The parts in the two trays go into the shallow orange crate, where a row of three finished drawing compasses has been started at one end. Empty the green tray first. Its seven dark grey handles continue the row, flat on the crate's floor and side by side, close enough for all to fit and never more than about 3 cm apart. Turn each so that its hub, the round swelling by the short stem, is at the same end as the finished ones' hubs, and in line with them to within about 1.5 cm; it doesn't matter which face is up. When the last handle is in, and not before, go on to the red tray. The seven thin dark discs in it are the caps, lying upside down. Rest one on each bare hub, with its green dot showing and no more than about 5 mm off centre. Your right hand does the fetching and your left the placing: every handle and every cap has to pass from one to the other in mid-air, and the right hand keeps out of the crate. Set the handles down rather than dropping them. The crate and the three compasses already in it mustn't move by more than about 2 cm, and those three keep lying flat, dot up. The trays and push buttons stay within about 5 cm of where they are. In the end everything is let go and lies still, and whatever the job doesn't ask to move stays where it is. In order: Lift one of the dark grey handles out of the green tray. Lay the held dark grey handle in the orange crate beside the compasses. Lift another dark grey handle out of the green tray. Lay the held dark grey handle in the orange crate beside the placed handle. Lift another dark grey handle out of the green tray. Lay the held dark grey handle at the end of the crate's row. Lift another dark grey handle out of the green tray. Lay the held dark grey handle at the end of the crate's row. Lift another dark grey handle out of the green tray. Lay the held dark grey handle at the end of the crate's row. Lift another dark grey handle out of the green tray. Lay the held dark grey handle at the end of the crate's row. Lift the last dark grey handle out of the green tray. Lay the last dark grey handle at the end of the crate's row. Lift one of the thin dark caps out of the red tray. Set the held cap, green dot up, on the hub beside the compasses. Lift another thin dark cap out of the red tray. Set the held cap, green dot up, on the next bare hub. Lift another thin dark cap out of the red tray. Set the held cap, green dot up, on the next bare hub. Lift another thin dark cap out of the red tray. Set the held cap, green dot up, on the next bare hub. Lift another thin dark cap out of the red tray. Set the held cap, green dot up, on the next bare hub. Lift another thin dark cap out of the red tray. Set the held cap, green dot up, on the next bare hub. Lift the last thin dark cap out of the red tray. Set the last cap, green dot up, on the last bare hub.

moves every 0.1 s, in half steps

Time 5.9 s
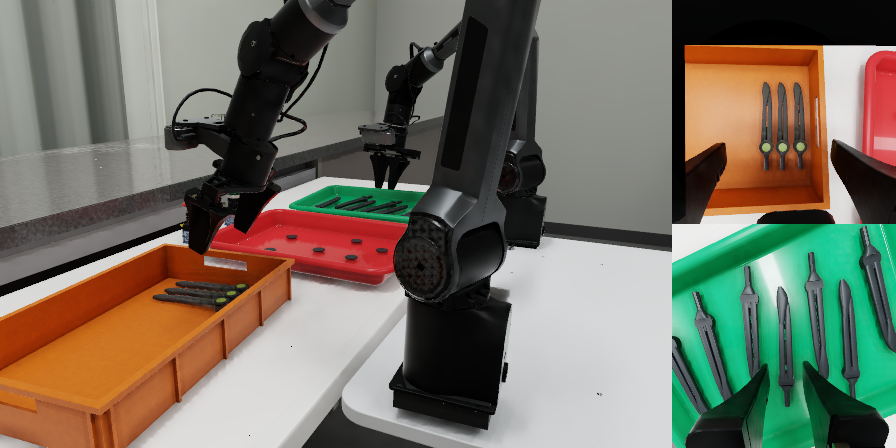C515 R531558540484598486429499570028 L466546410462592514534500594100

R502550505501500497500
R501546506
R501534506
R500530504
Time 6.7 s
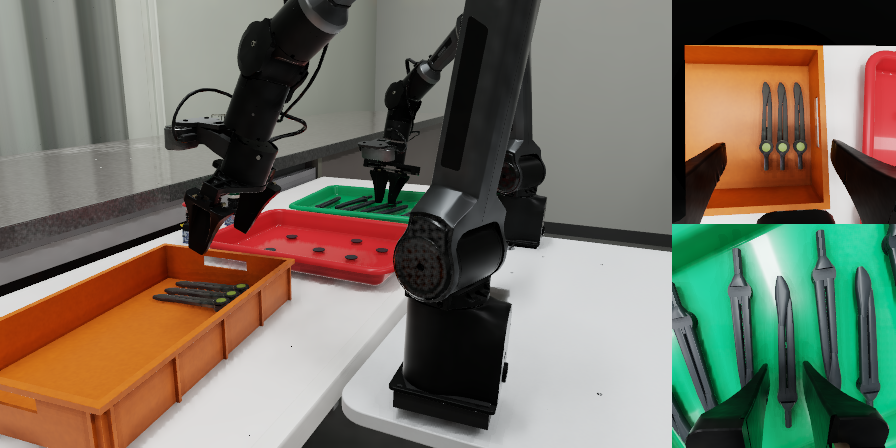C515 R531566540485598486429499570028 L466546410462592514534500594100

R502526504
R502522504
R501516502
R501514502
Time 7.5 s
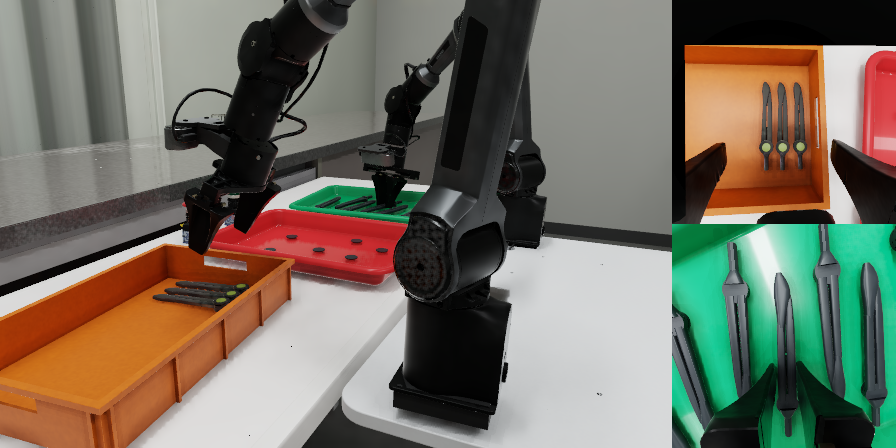C515 R531568540485598486429499570014 L466546410462592514534500594100

R501508502500500500491
R501508502
R503506501
R503506501
R503506501
R503506501
R503506501
R503506501
R502506499
R503506501
R503506501
R503506501
R503506501
R502506499
R502506499
R503506501
R503506501
R502488499499502498490 L502496505503498497500
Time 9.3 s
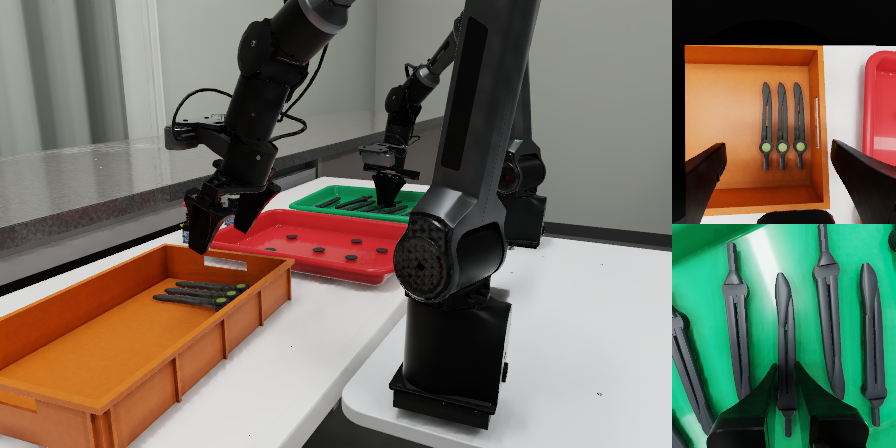C515 R531568540484598486429499570012 L466546410462592514534500594100

R501472497 L506490513507496495500
R493446490497514497504 L511484519511494491500
R487420481493522499500 L511480521514492487500
R486422482496520500490 L511484515510494489500
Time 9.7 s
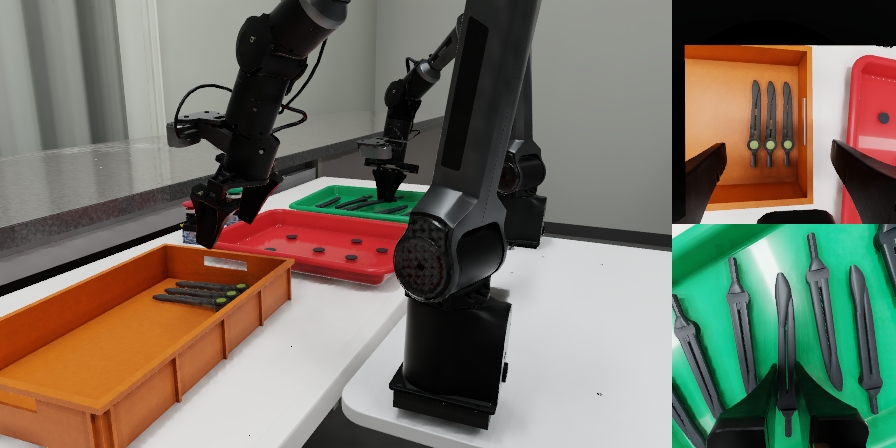C515 R531564539484598484435502576012 L468545414466592519532492594100

R480420469492522501490 L509482516512492488500
R477418458490526502504 L511480519516490486500
R479422457490524502500 L511480519514490487500
R471430445484528503490 L511476521517490484500
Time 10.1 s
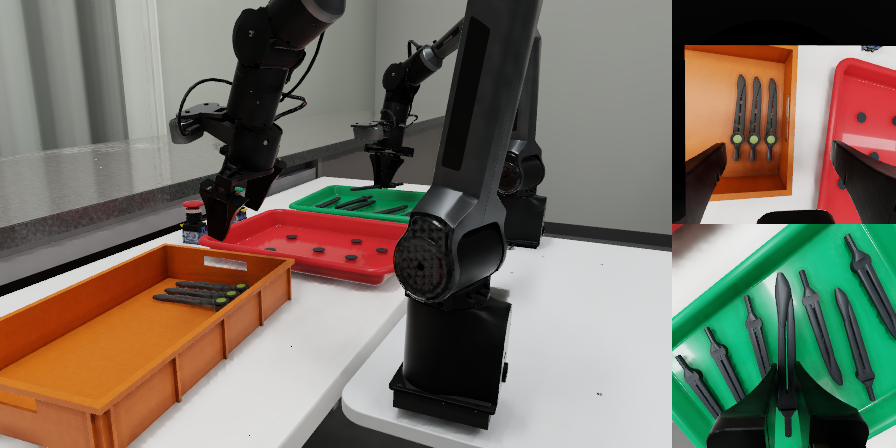C515 R529555534483597482446506584012 L470542417471593525528484595100

R466436432477532503490 L512474523519490483500
R471448443482526504504 L508478518516492486500
R466456436479526503500 L510476522518492486500
R462462427475526502490 L510472524521490482500
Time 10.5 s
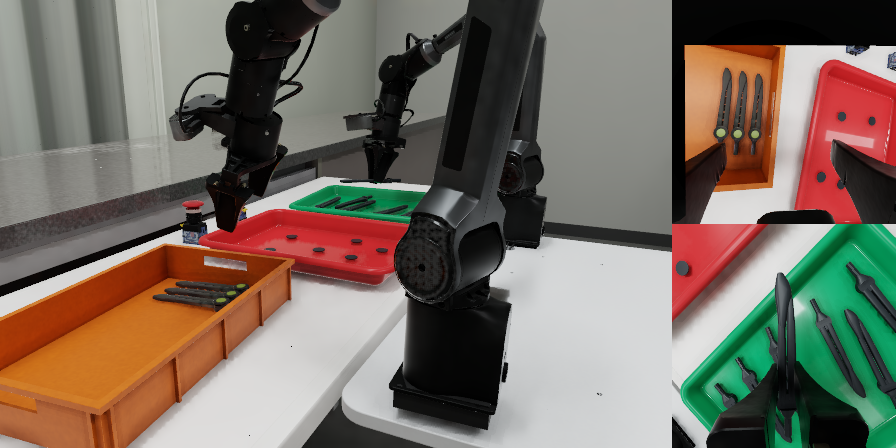C515 R524551525481595475459515590012 L472539421477592531523474594100

R470468441479520503490 L509476520517492484500
R468470431474522500504 L510472522519492483500
R465472421471524499500 L511470526521490482500
R474474435476520500490 L509476520517492484500
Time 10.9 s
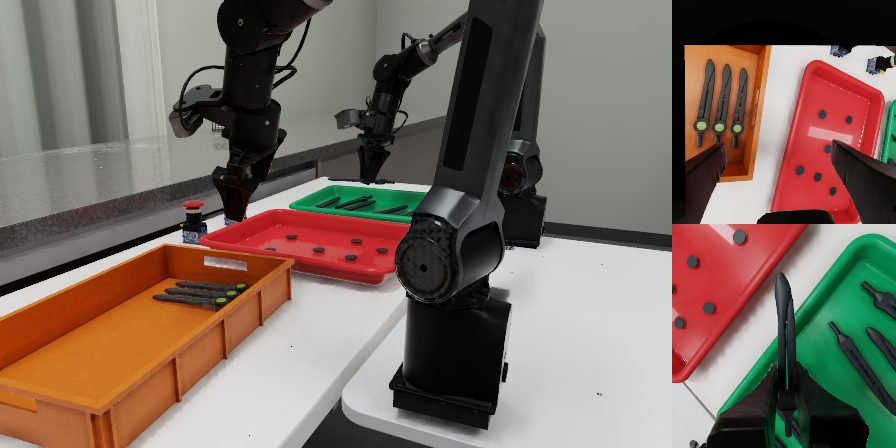C515 R519549516478592467471526592012 L473535424483590539518464592100

R472474427471522498490 L509472525521490482460
R467472420468524497504 L509468526522490480460
R462466408461528495500 L512462532526490475460
R461464401458530494490 L513460534528490475466
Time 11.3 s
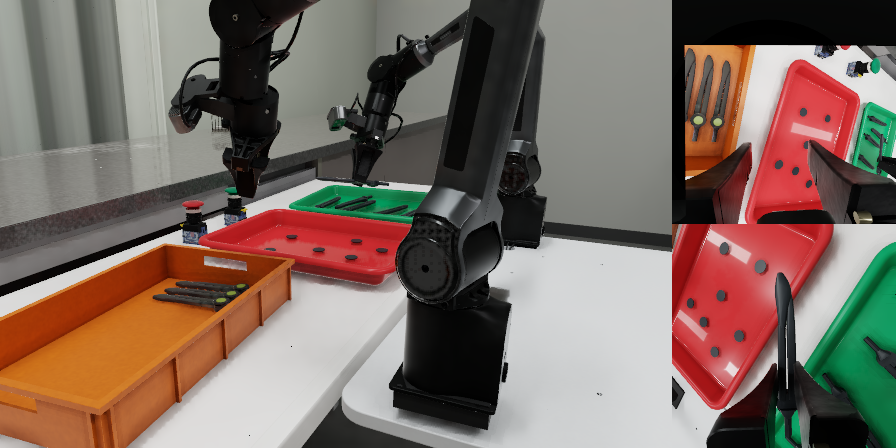C515 R514548505475587457485540590012 L474531428488587547511454588047

R462460403457530492490 L512462536528490475479
R462456403457530491504 L512462536529488472492
R461450406455530491500 L511462535529488472500
R462446408455528491490 L511460535530490469500
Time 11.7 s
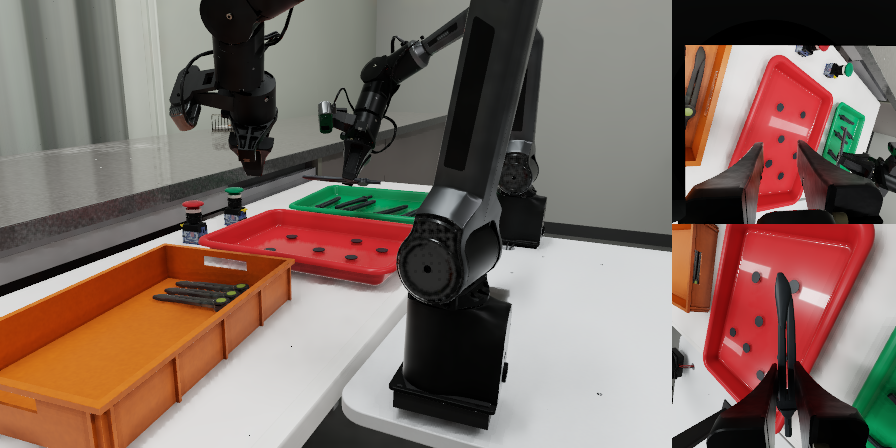C515 R508544492471579446503558582012 L475526432494581558501442581032

R462440409455528491490 L511458535530490469500
R463434411454526490504 L510456537530490469500
R461426417452526490500 L510454537532490468500
R460420419453526492490 L509452535532492468500
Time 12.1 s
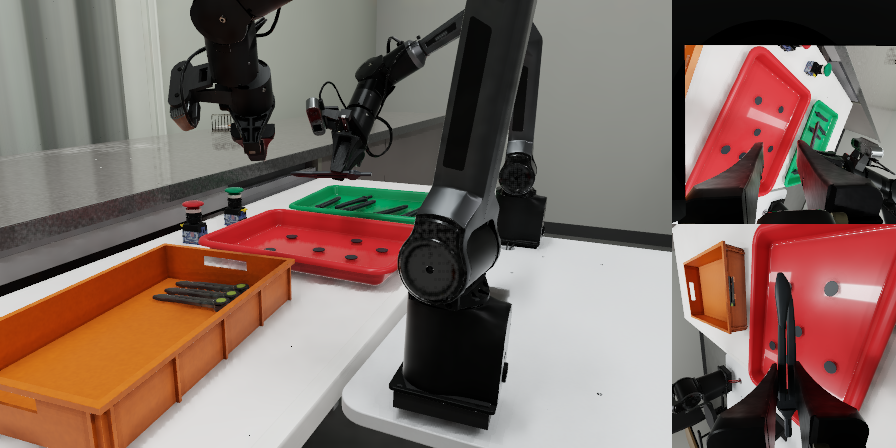C515 R503539481467569436520572566012 L475521436499574568490433573032

R459410422451524493490 L509450535532492468500
R460404424452524495504 L509448535535492470500
R461398430452522495500 L509446535535492470500
R462394434450522496490 L509446535536494467500
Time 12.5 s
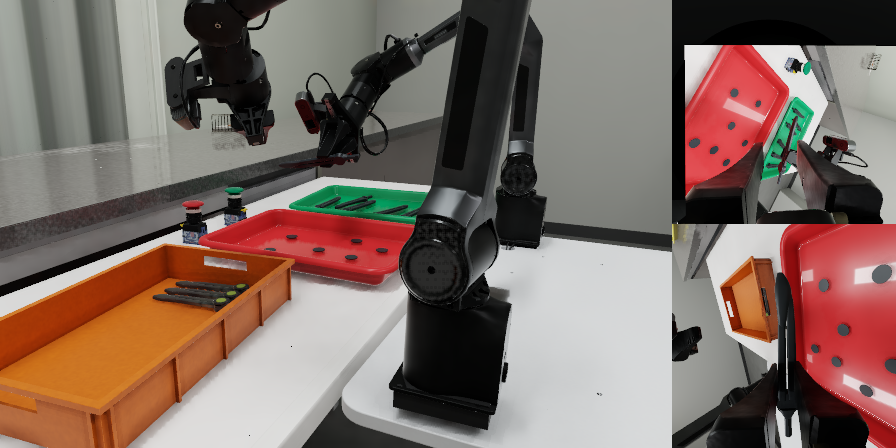C515 R498530471461557428535582546012 L474516441502564577479425563032

R463386440450520496490 L509446535536494467500
R466382443450520496504 L509442535536494467500
R469376448448518497500 L509440535538494466500
R472374451448516497490 L510438533538494466500
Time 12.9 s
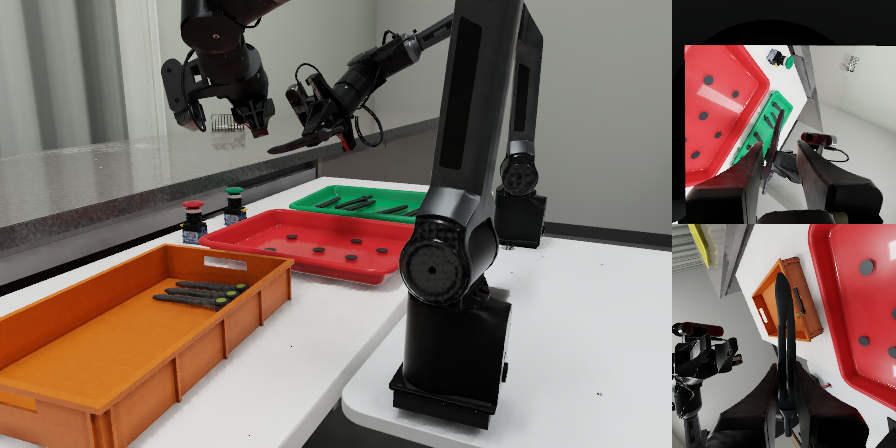C515 R492520465455544422547586521012 L474511445504553584468421552032

R473368453446516497490 L510438533539494465500
R475370454449514498504 L512440532538496466500
R486388463460508502500 L513452525531498471500
R489394465465504505490 L514456522529500472500
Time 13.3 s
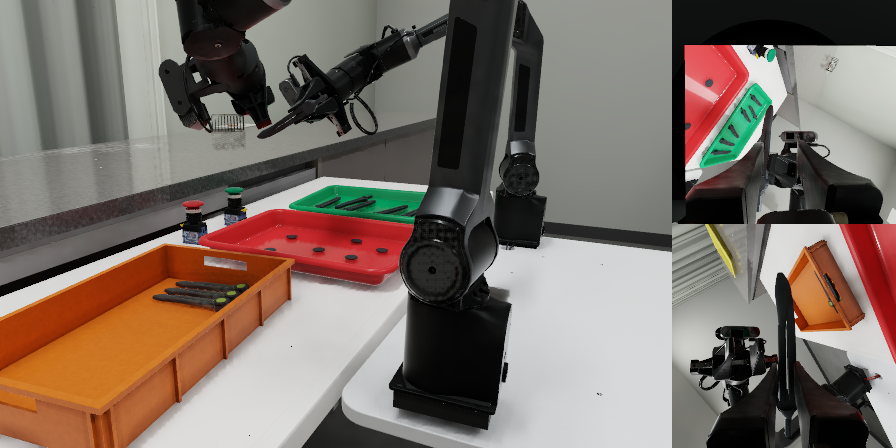C515 R487511460450532420554584499012 L473506449504543590458419541032

R492398466466504506490 L515458520528502475500
R491400465466504506504 L515458520528502475500
R494406467470502507500 L519458518526504475500
R498410470473500508490 L521458517525504478500
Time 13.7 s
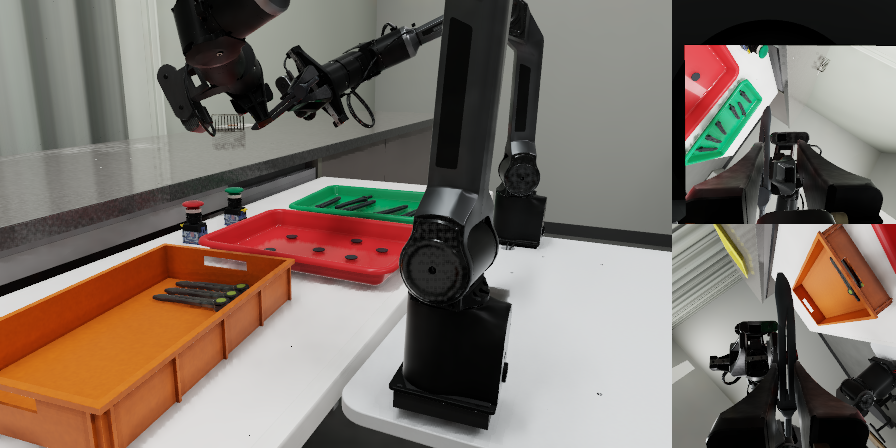C515 R485506458447525419557581487012 L472505450503537593453419534032

R499416472475500509490 L522460516523506479500
R501420471476498510490 L524460516522506480500
R501420471478498510490 L523460514522506480500
R501420473478498510490 L523460514522506481500
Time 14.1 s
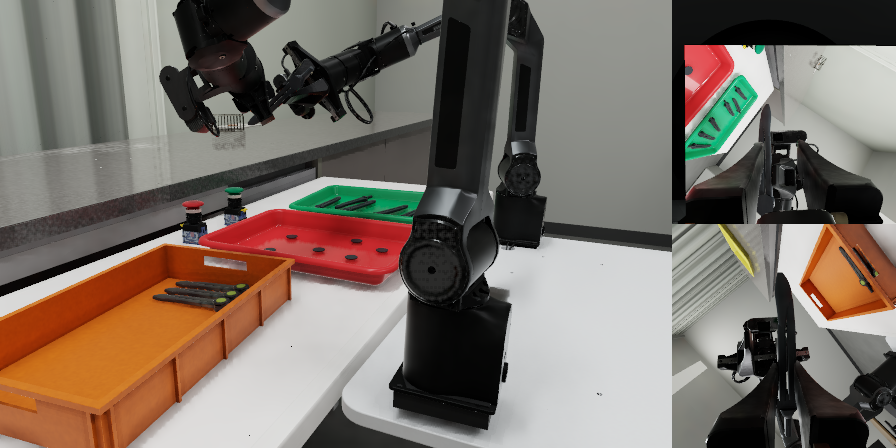C515 R483503455445521419558579481012 L472504452504534594450419532032

R500422474477498508490 L522460515524506481500
R503426477481498511490 L521462513522506481500
R506430480483496512490 L520464511519506483500
R508434483486496513490 L521464508518506486500
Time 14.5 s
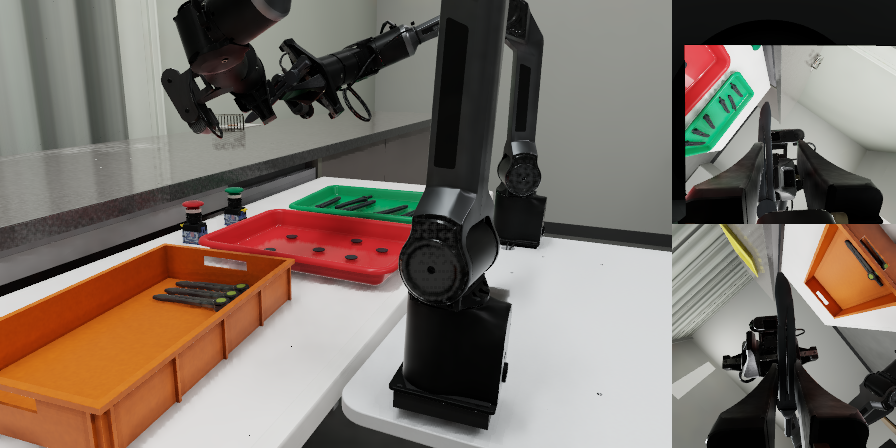C515 R482502454444519419559577477012 L472503453504532595448420530032

R511434484486494513490 L520464506518506486500
R511436484488494512490 L520466506518506486500
R512436484489494514490 L519464505518506486500
R513444485490494511504 L518468505517506488500
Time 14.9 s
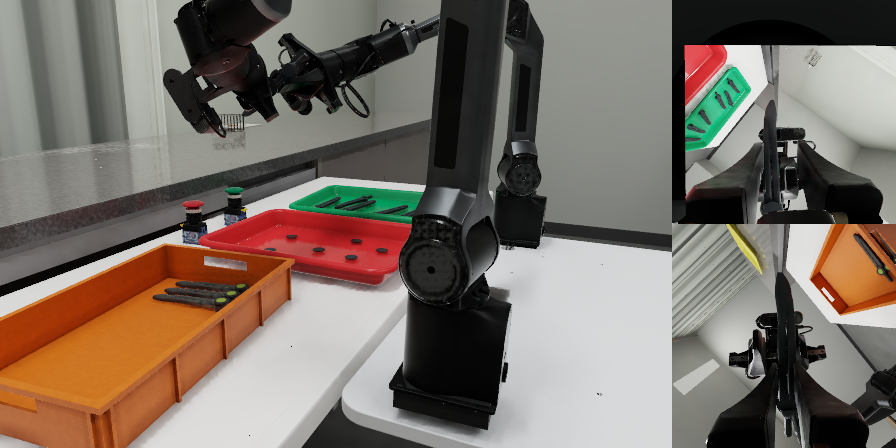C515 R481498454443515419558578474012 L473502453505529596446420527032

R514458487493494510500 L514474503512506493500
R511474491496494506490 L509484500507504495500
R507488495 L504492500
R502496499 L502496499
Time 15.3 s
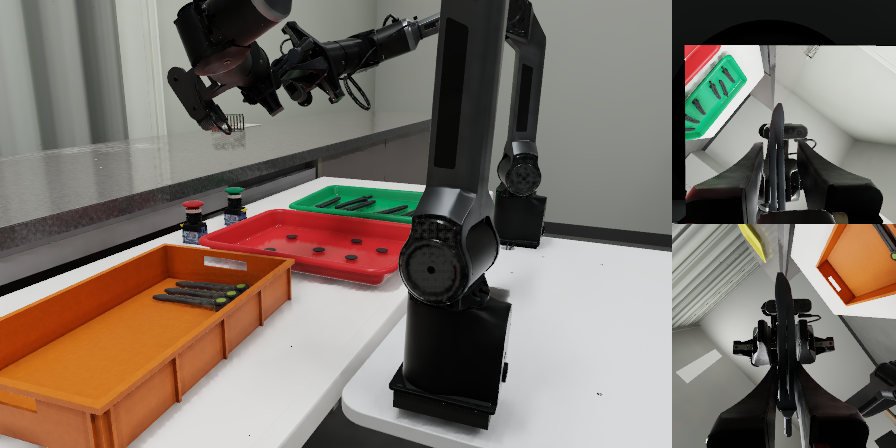C515 R483494452445511417556579474012 L475499454508525596445421526032

hold
R500500500500502500504
hold
R499502503500502500490
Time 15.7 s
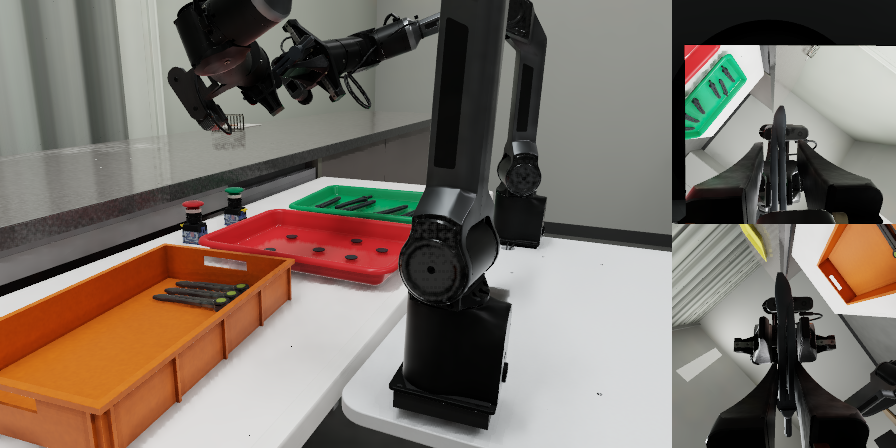C515 R483493452445511417555579474012 L475499454508525596444421525032

R497506503
R497506503
R497506503
R499506503502500499504 L503498503
R499506503 L507498506
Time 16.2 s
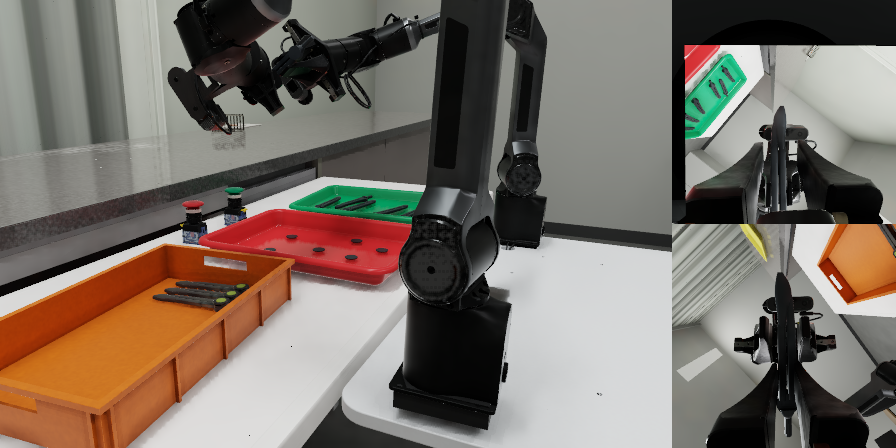C515 R483493452445510417555579474012 L475499454509525596444421525032

R499504503500502500490 L510498509
R498504501 L513498510
R498504501 L509500511
R498500501500500500504 L507502510
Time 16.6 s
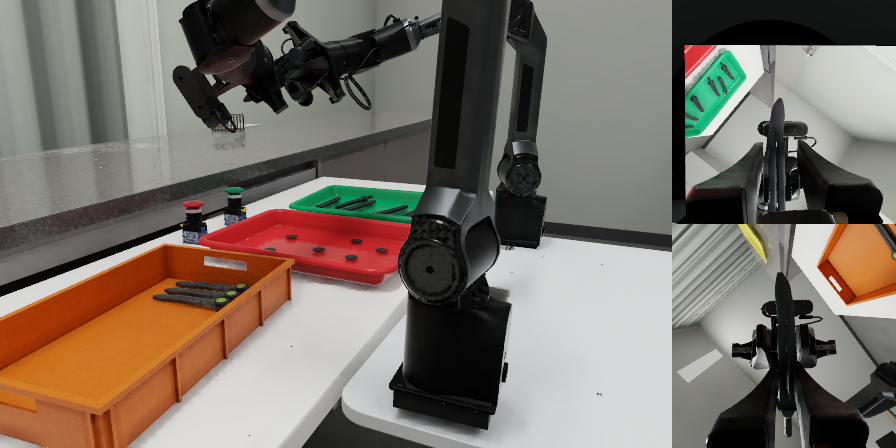C515 R483494452445511417555579473012 L476499455509525597444421525032

L504504509
R500498500500500500490 L503504507
L502504505
L502504504
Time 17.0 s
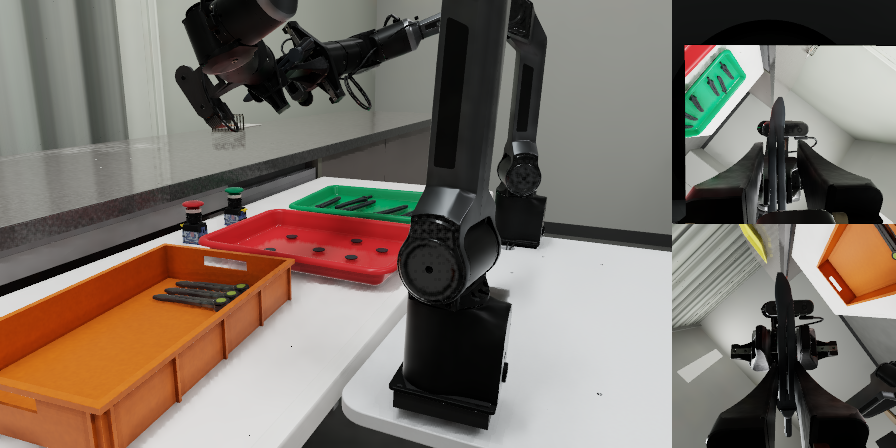C515 R483494452445511417555579473012 L477499456509524597444421525032

L502504504
R500500500500500500504 L502504504
L501504502500498500475
R500500500500500500490 L500502500500498500475
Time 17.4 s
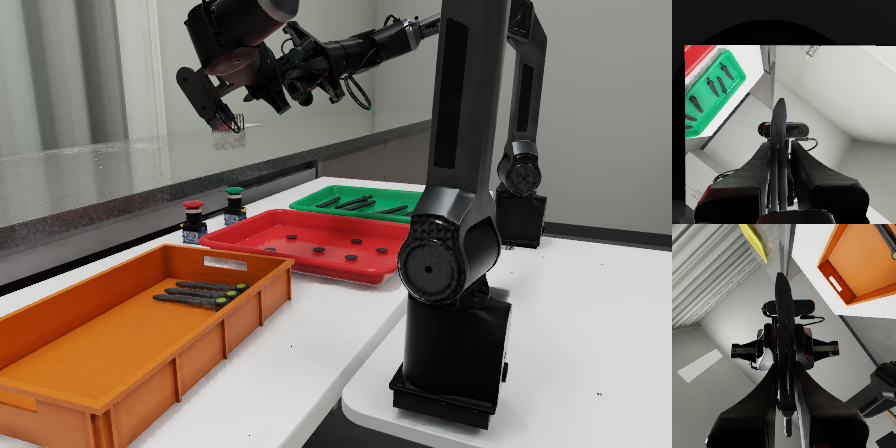C515 R483494452445511417555579473012 L477499456508525597444421525016

L500500500500498500488
R500500500500500500504
hold
R500500500500500500490
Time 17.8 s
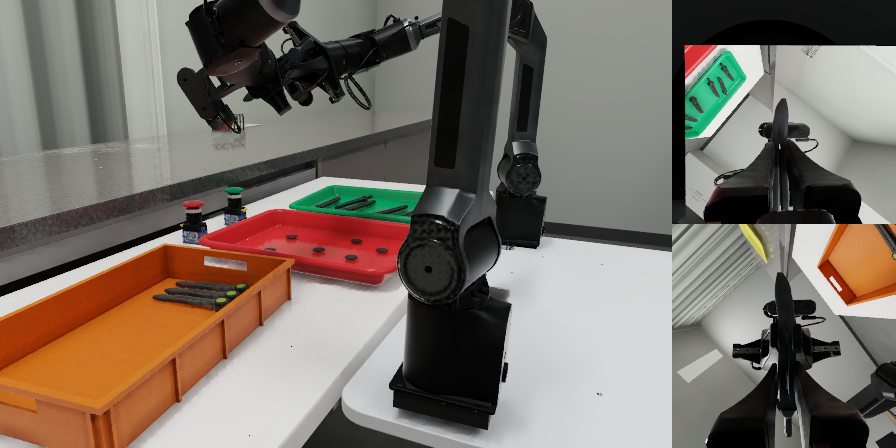C515 R483494452445511417555579473012 L477499456508525597444421525012

hold
hold
hold
R500500500500500500504
R500500500500500500517
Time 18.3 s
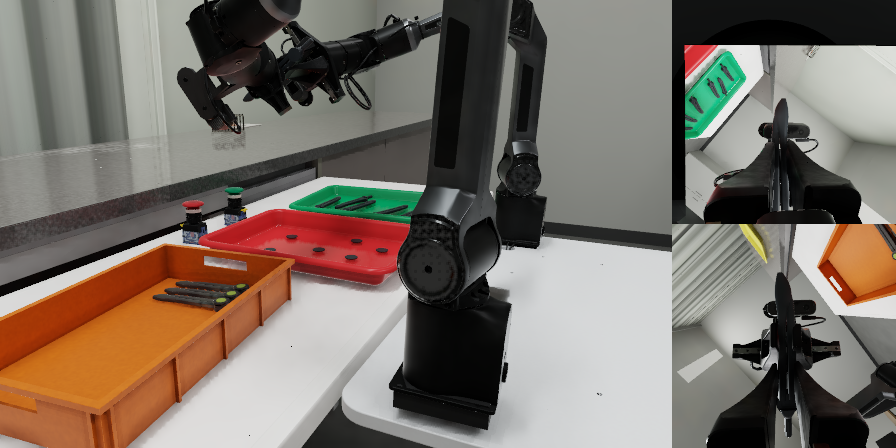C515 R483494452445511417555579473015 L477499456508525597444421525012

R500500500500500500516
R500500500500500500510
hold
hold
hold
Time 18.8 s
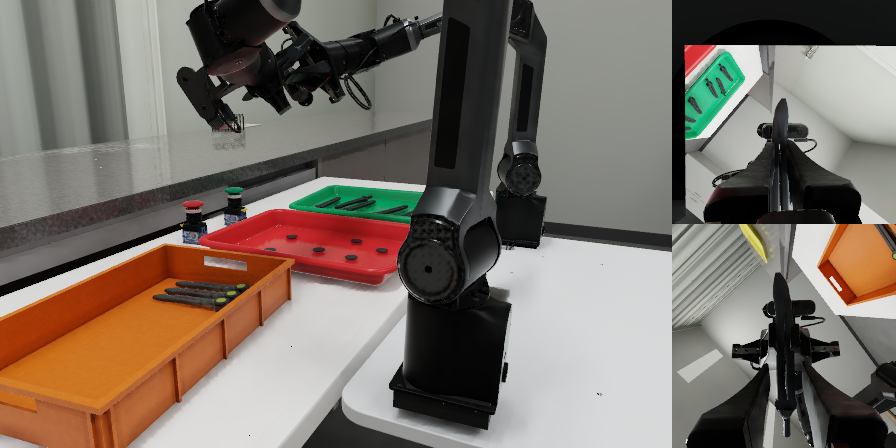C515 R483494452445511417555579473027 L477499456507525597444421524012

R505510511507500501500 L499502494497502503490
R510518522513500505500 L497504488494504507490
R518534536524498509500 L493508479491504508490
R527548543532496512500 L491510474488506512490
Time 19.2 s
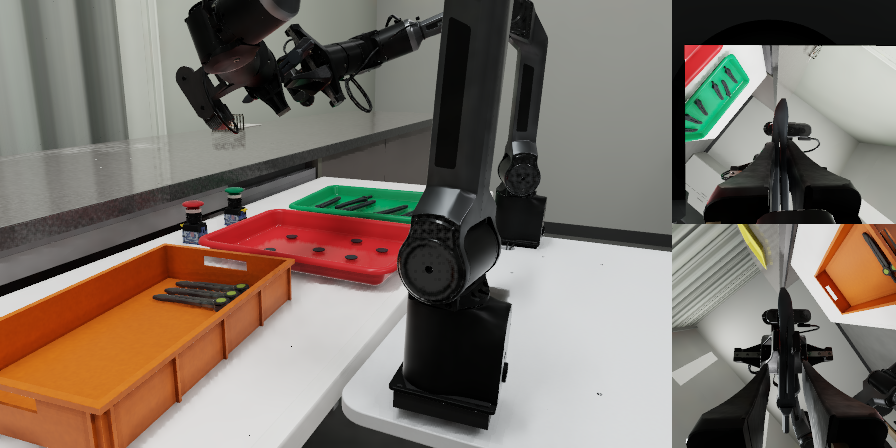C515 R484496457443515419553582478027 L477500455508528596446420528012

R535562544537490514500 L486514467485506515490
R536572543541488515500 L484518463482506519490
R527554527531488511500 L489514474487504515490
R526558524531486511500 L488518473483504516490
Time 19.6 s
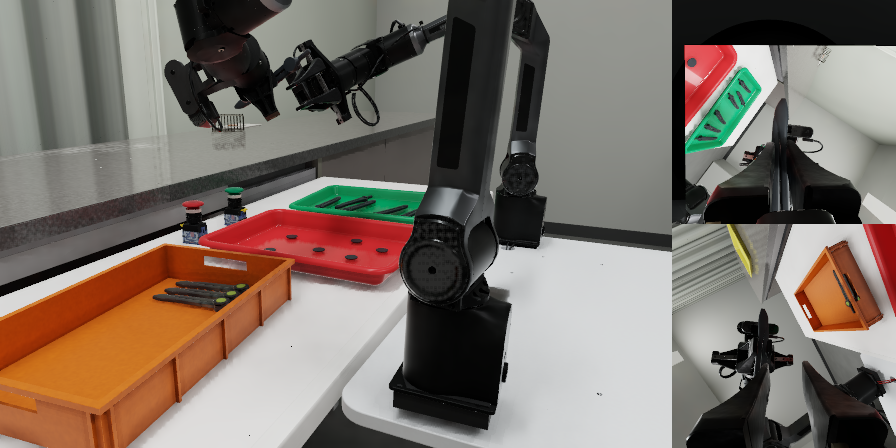C515 R488505463445526421547588497027 L475503450508536593454419536012

R528566523535484511500 L484524468479504518490
R528580525541480513500 L481532462477506521490
R526588526542478512500 L478536459475504522490
R525588526542474510500 L478538459474504525490
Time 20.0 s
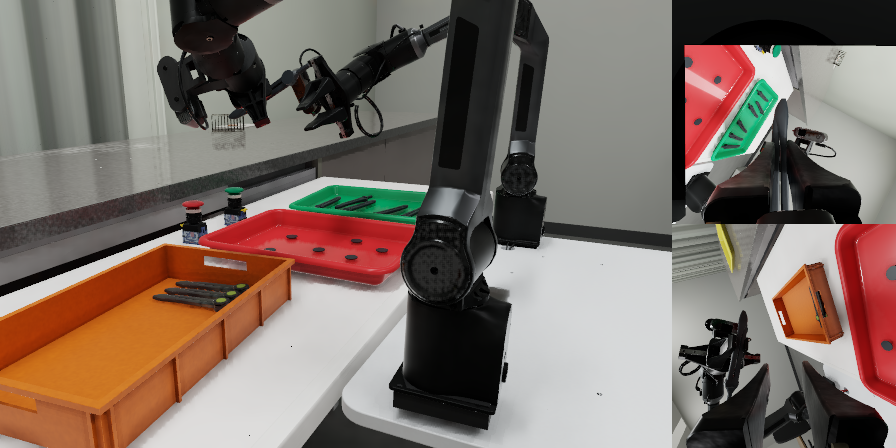C515 R491515468450539423538590520027 L474507445508547588463420547012

R524592529542474510500 L476540460472506525490
R524590535541472508500 L474540461472506525490
R527588541539472509500 L472542462472504525490
R527584547539470509500 L470542461473504527490
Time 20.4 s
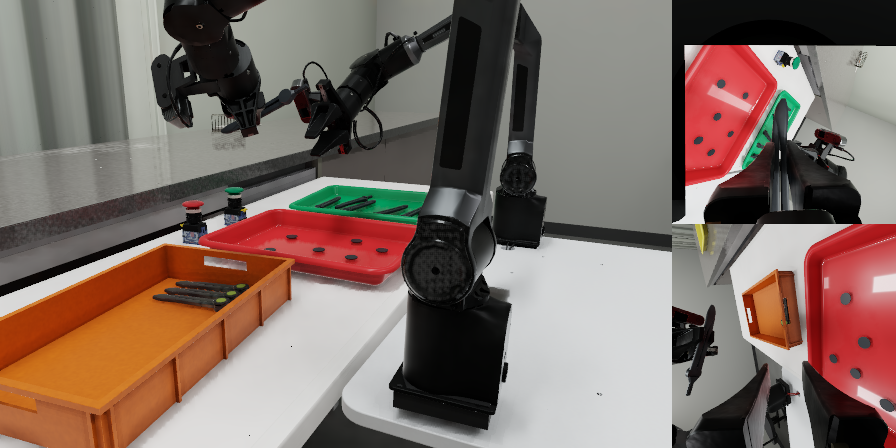C515 R494527474456552427526585545027 L472512439507560580475424559012

R529582551539470509500 L467542460473504527490
R532578554538468507500 L463542460473504529490
R534574557538468507500 L460542459472502530490
R534570564538466507500 L456542458472502530490
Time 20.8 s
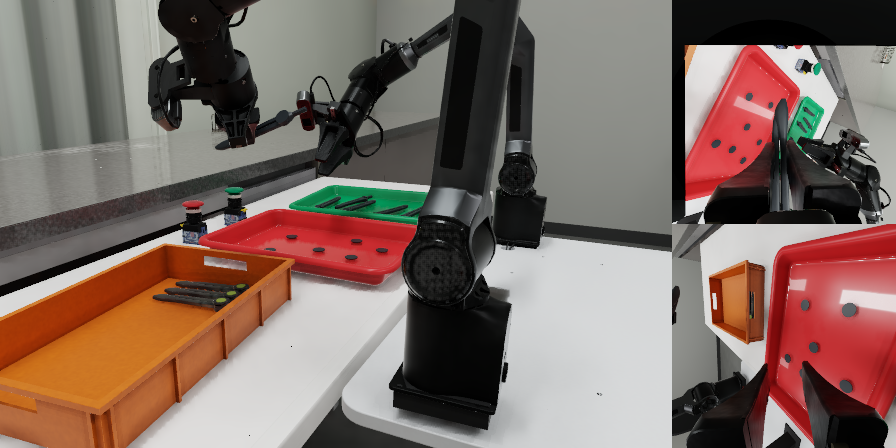C515 R498537483463564433512575565027 L471518434505570571487430570012

R534566568538466507500 L453542457472502532490
R533560571538466507500 L451540458472502532490
R534558572536464508500 L448542457471502533490
R534552577536464508500 L446542456471502533490
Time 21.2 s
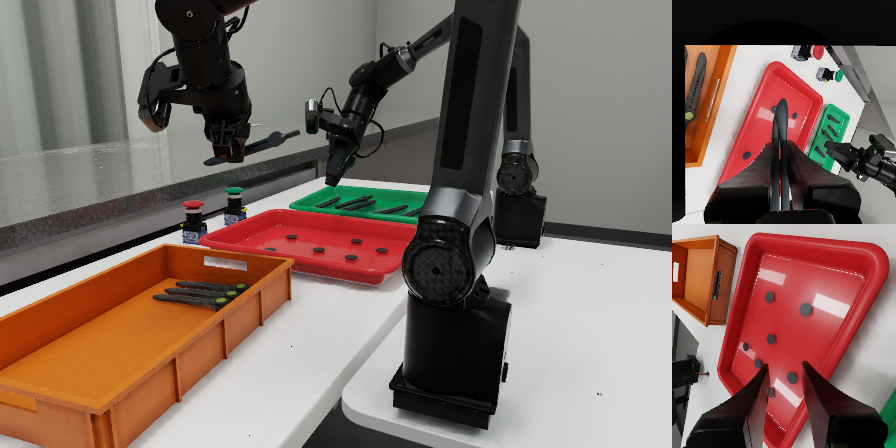C515 R502544494468574441495561579027 L468524428499579561497439579012

R533550580538464507500 L443542455471502534490
R534544583537464505500 L443542455471502534490
R532542584537464505500 L445544454469504533490
R532538588537462504500 L447546453469506533490
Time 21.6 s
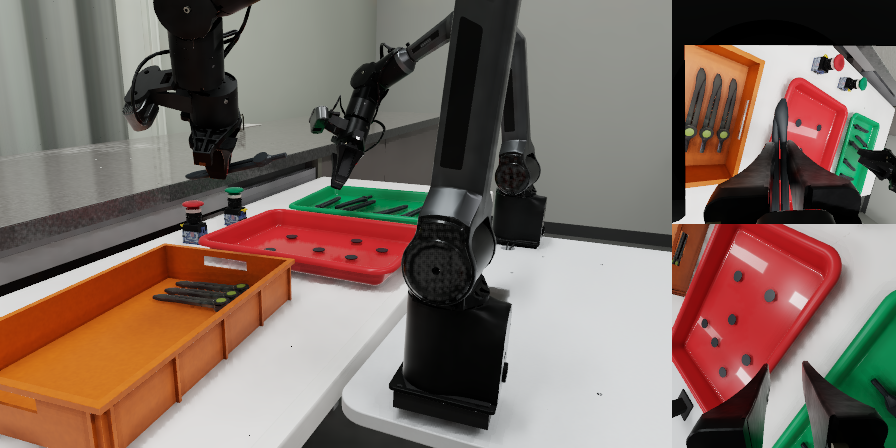C515 R505549507473583451476543587027 L464528422491586550507450586012

R532534588537462504500 L449548454469506533490
R534528592537462504500 L448548455469508533490
R534524592537462504500 L447548458467508534490
R535520594536462502500 L444550457467508534490
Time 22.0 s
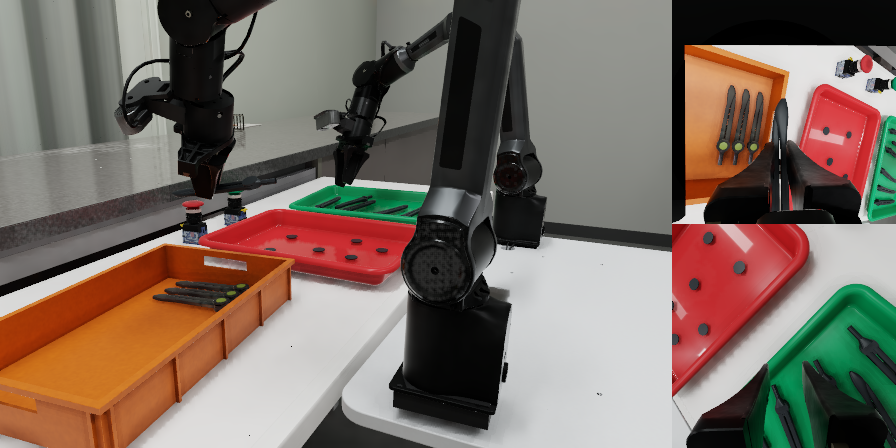C515 R508551521475589463458525587027 L460534416483591539516464592012

R535516596536462502500 L442552458468508536490
R528516569525472498500 L449540468475506528490
R528518569525472498500 L448542471475508528490
R528520575527468497500 L444550468474510531490
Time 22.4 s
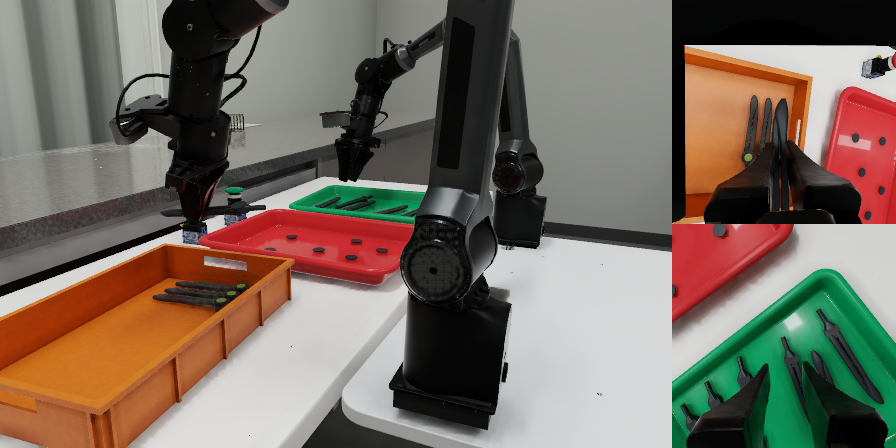C515 R510551532477593471444511582027 L457540412477593529521476595012

R526518565524474496500 L449544472478508529490
R526522565524474494500 L449544474480510529490
R525524563522476495500 L449542479480512529490
R525526563522476495500 L450542480479514527490
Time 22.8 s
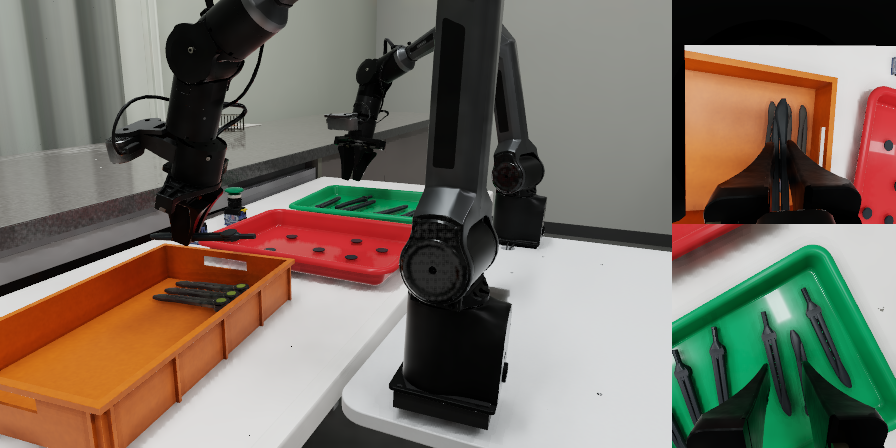C515 R513553541479595477434503575027 L454547409472594521525486596012

R521522554519480494500 L455534483483512525490
R519522548517482495500 L459526487486512523490
R517522545515484495500 L460522489488514523490
R516522541515486495500 L462520493488514523490
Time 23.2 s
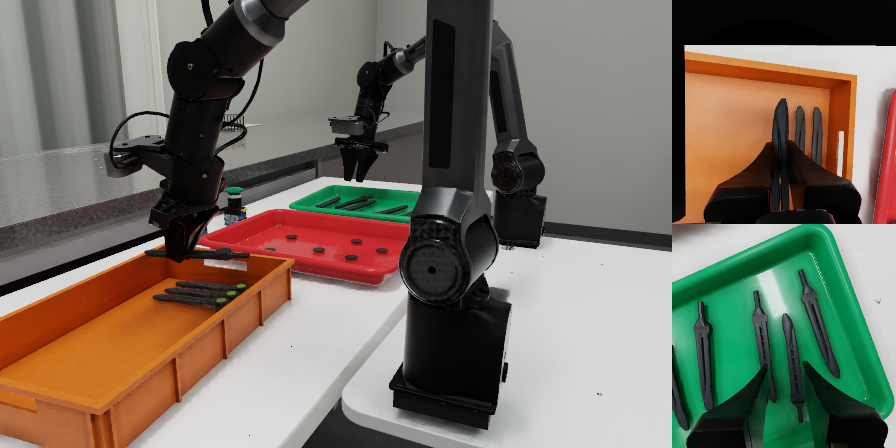C515 R514555546481596480428500569027 L453552407470594517527491596012

R515522539515488495500 L462518493490514522490
R514520537515490495500 L464516494490514522490
R514520537515490495500 L464514494492514521490
R514520537515490494500 L465514496491516519490
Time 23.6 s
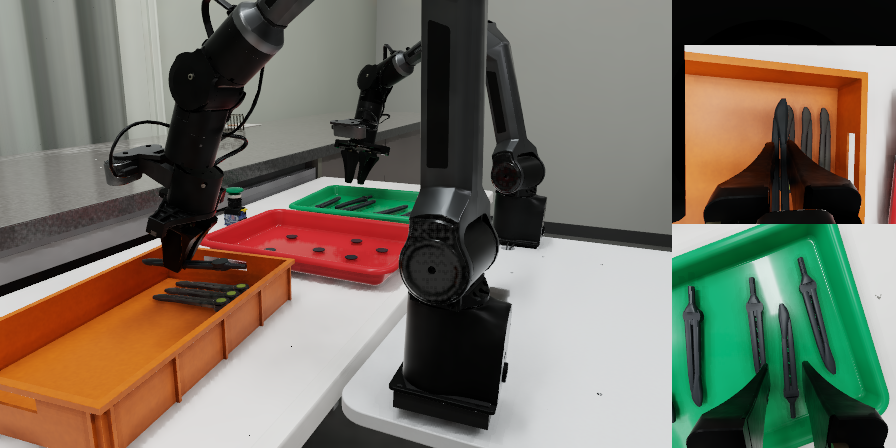C515 R515556549481596482425498566027 L452555406469594515528494596012

R513518536513490494500 L465512496491516519504
R513514529511494495500 L468508497491514519490
R512512523511496495500 L468502497493514518500
R511510521511496495500 L469500498495512518490
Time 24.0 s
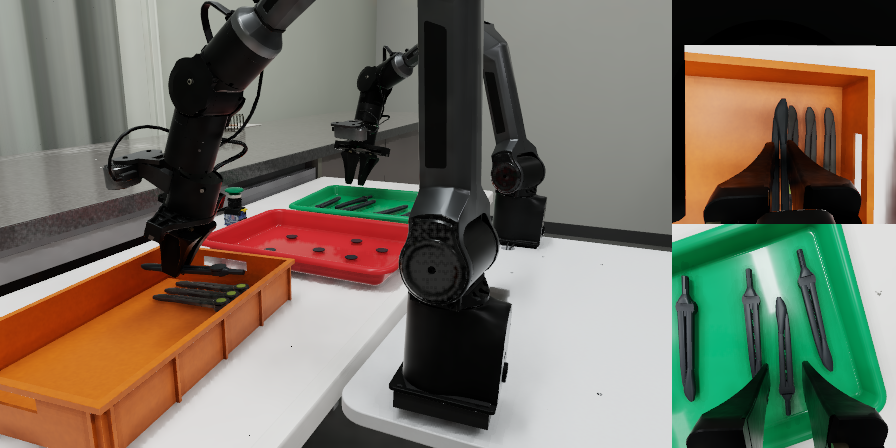C515 R515557550481597482423497564027 L452556405468594514529495595012

R511510519511496495500 L470500500495512518490
R511510519511496495500 L469500498495512518490
R509510516507498497500 L473498499496512517490
R508508508 L480498500497508512490
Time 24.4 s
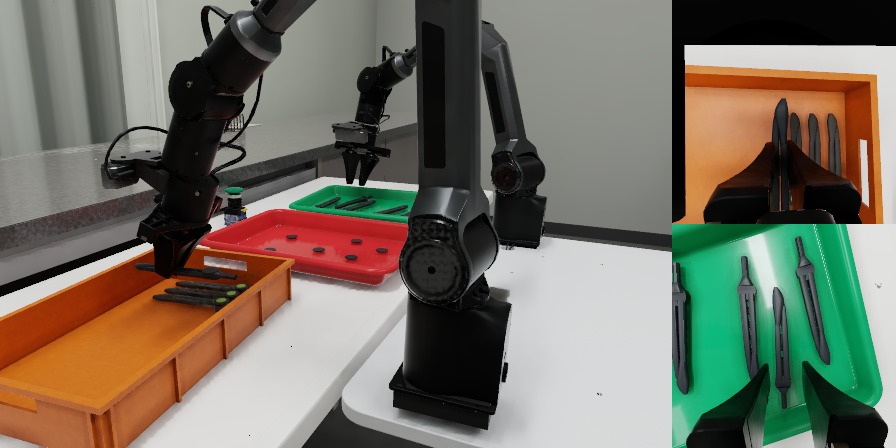C515 R516558553483597486422495563027 L449556405464592514533498595012

R506506504 L487498501499506507490
R504504500 L493498499
R504502498 L496498502
hold
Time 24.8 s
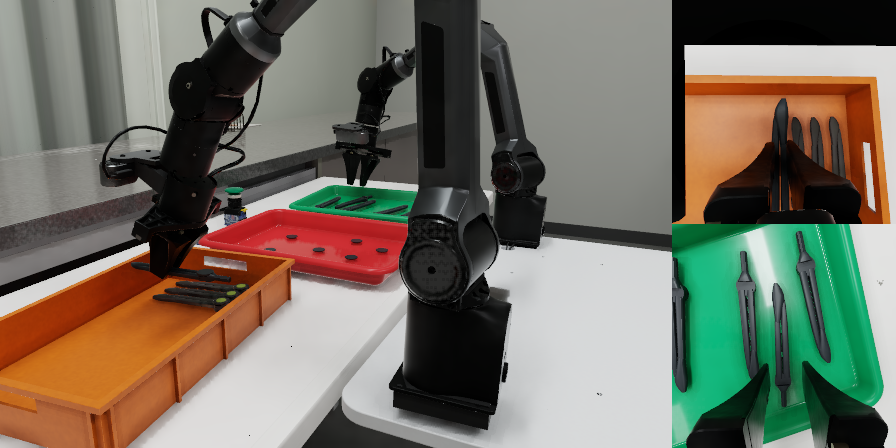C515 R516558553483598487422495563027 L448556405462591514535500594012

hold
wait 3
R500510500499500498500 L500510500
R500520500 L500520500
R499528503498500495500 L501530497
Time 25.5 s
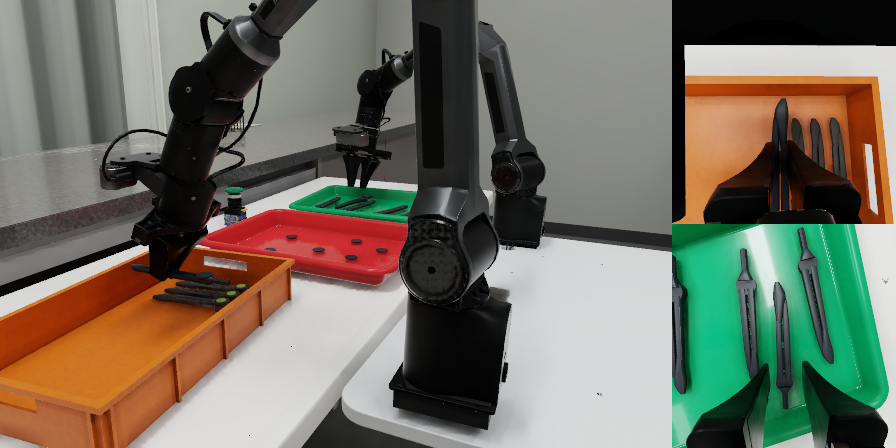C515 R516560553484598486422496563027 L448558406462591515536500593012

R499532503498500495500 L503536497
R498530501 L503536497
R496524502499500498500 L501532497
R498516501 L501520497
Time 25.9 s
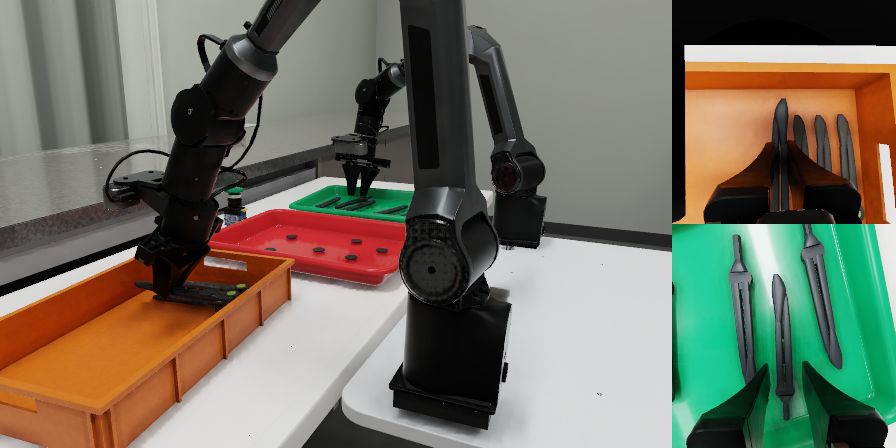C515 R516565554486598485422499563027 L449563406463591515536499593012

R499516498 L501516497
R499514498 L501516497
R499512498 L501516497
R498512496 L501516497
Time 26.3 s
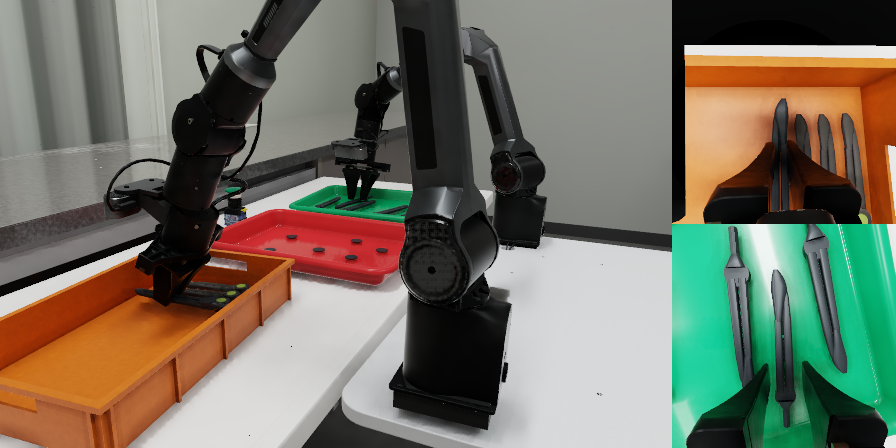C515 R517567554487598485422499563027 L448566406462591515536499593012

R498512496 L501516497
R497512497 L501514497
R497510497 L501512497
R497506497 L502508499
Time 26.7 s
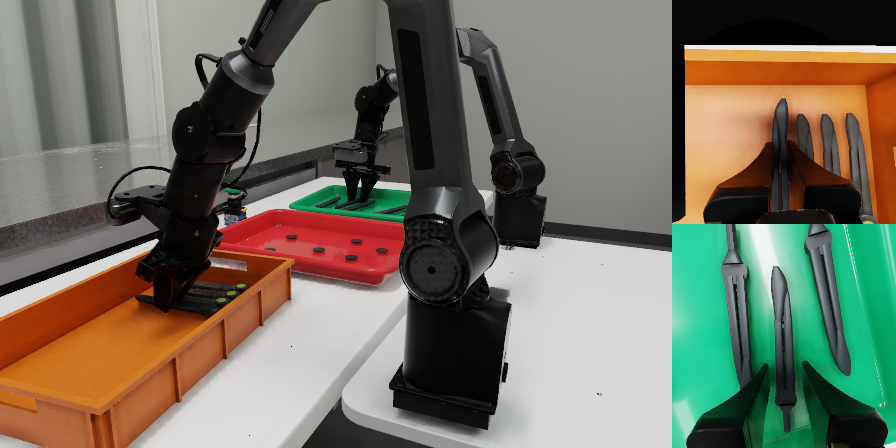C515 R517568554487598485422499563027 L448568406462591515536499593012

R497504497 L504504498
R497504497 L503502497
R497504497 L503502497
R497504497498500501480 L501500497498498501514
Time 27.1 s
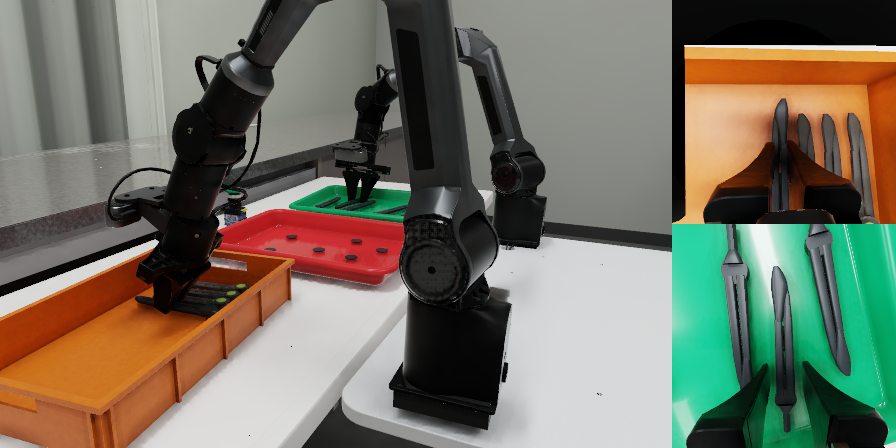C515 R517568554487598485422499563022 L448568405462591515535499594013

R498504496498500501480 L501500497500498500508
R498504496500500500490 L501500497500498500505
R499504498
R501504497
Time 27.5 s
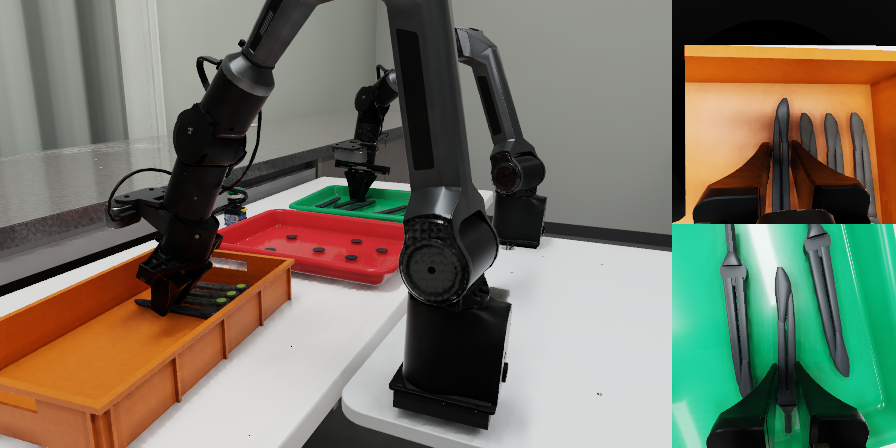C515 R516568554486598485422499563012 L448568405462591514534500594020

R501504497
R501504497
R501504497
R504502498
R504502498
R502502499
R503502497
R502502499
R502502499
R504502498
R502502499
hold
R501502497
R502502499
hold
R501484497 L500488500
R500466496497504499490 L500478500
R494440485496516502490 L502460499
R486412473495526504504 L500448500
